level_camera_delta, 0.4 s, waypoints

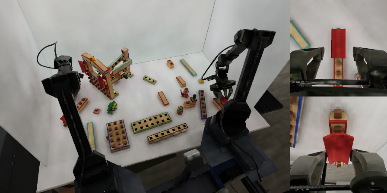R 447 762 614, 17 87 -47, 93 1 37, 43. L -419 681 555, -18 89 -43, -93 -1 37, 56. Camera 828, -1 76 65, 100 1 0

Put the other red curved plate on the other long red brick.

R500503500501500500457 L500500500500500500501
